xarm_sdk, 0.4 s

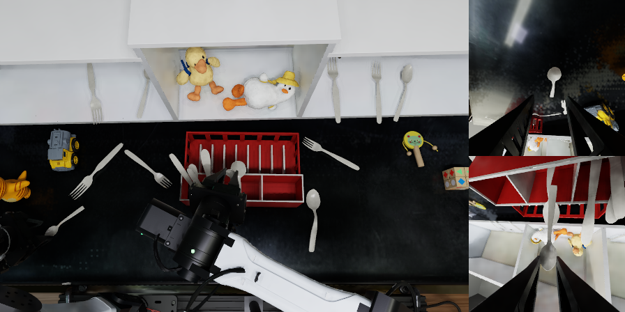R 282 17 214, 77 -26 -58, 23 97 -12, 21. L 180 471 55, 22 -26 -94, 76 65 0, 45. Camera 147 -3 848, 27 2 -96, 0 -100 -2
right.set_servo_cartesian([282.3, 17.4, 214.5, -168.6, 53.4, 175.6])
right.set_gripper_position(193)
left.set_servo_cartesian([180.4, 471.4, 55.5, -179.8, 19.9, 130.7])
left.set_gripper_position(417)

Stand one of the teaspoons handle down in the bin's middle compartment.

right.set_servo_cartesian([278.9, 20.7, 143.1, -160.2, 54.7, 182.5])
right.set_gripper_position(157)
left.set_servo_cartesian([180.4, 471.4, 55.5, -179.8, 20.0, 130.7])
left.set_gripper_position(412)
